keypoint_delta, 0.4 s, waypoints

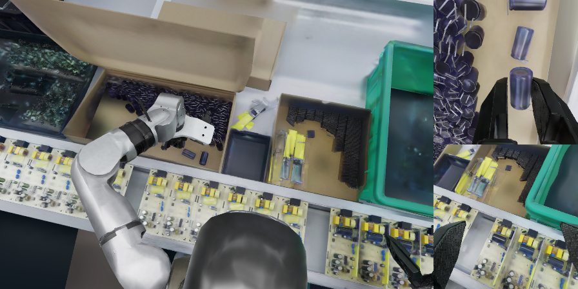R 326 517 41, -17 61 78, 98 6 17, 82. L -96 698 283, 1 100 -3, -24 -2 -97, 17. Camera 766, -1 93 37, 100 1 0

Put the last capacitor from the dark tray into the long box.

R500500500 L476548508504501518494500485
